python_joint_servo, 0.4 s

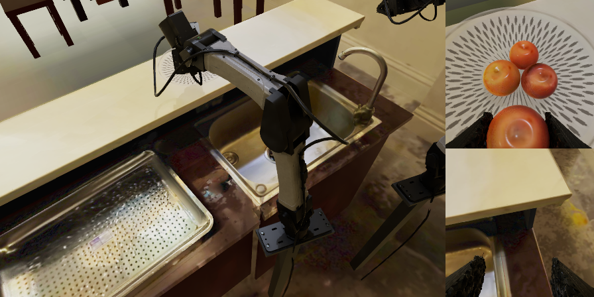R joints -7 92 106 -51 -7 -6, 446 -261 366, 81 3 -59, 4 -100 0, 51. L joints 26 104 109 -47 29 22, 471 370 318, 79 -15 -59, -17 -98 1, 39. Camera -278 487 814, 62 -15 -77, -31 -95 -6
right.servo_j([-0.118, 1.598, 1.850, -0.884, -0.122, -0.098])
right.gripper.move(0.051)
left.servo_j([0.450, 1.812, 1.904, -0.827, 0.500, 0.387])
left.gripper.move(0.039)

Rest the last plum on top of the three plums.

left.servo_j([0.416, 1.879, 1.994, -0.835, 0.472, 0.359])
left.gripper.move(0.037)
